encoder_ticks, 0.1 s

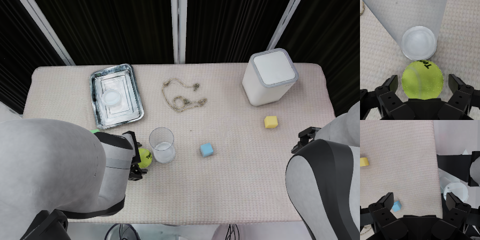R joints 0 -39 -1 -154 1 112 45, 323 -251 304, -5 2 -100, -100 2 5, 85. L joints -38 11 23 -155 -101 155 106, 374 149 35, 21 -42 -88, -93 -38 -4, 82. Camera 180 5 875, 38 3 -92, 11 -99 1
2050,1599,2036,298,2054,3320,2562,85,1617,2178,2315,286,894,3810,3259,82

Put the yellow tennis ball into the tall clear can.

2050,1599,2036,298,2054,3320,2562,85,1614,2185,2311,291,883,3815,3260,41
